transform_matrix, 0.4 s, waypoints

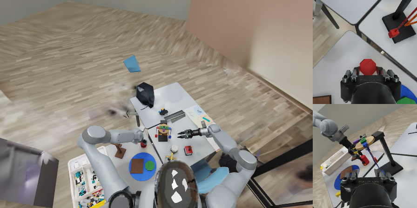R 527 -114 173, -4 93 -36, 86 -15 -49, 50. L 494 195 64, 23 -9 -97, -34 -94 1, 49. Camera -56 63 1292, 64 2 -77, 5 -100 1
right matrix: 0.513 0.857 -0.038 0.527 0.328 -0.155 0.932 -0.114 0.793 -0.491 -0.360 0.173; gripper: 0.050
left matrix: 0.913 -0.339 0.229 0.494 -0.326 -0.941 -0.093 0.195 0.247 0.010 -0.969 0.064; gripper: 0.049

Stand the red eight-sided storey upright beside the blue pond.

right matrix: 0.512 0.858 -0.037 0.527 0.328 -0.156 0.932 -0.114 0.794 -0.489 -0.361 0.173
left matrix: 0.909 -0.338 0.242 0.494 -0.326 -0.941 -0.090 0.195 0.258 0.003 -0.966 0.058; gripper: 0.006
